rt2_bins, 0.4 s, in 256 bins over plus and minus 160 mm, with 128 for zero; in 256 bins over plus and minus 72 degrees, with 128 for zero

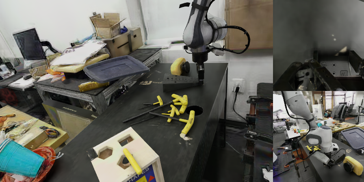R 434 -299 14, 1 0 -100, -28 96 0, 58. Camera 231 539 463, 54 -70 -47, -84 -50 -22

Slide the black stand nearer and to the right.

0 122 122 127 128 128 130 198
